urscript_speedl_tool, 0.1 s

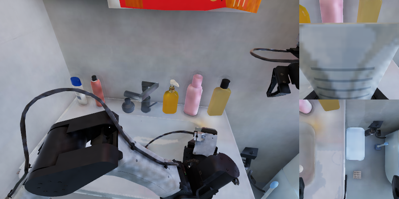R 368 248 327, 5 90 44, 99 0 -10, 98. L 176 450 325, 30 22 93, 95 -8 -29, 38. Camera 554, 0 63 77, 100 0 0

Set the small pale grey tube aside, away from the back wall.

speedl(in_tool([0.000, 0.000, 0.000, 0.00, 0.00, 0.00]), a=5) # right
rq_move(0) # right
speedl(in_tool([0.023, 0.171, 0.142, -0.20, 0.01, 0.04]), a=5) # left
rq_move(194) # left
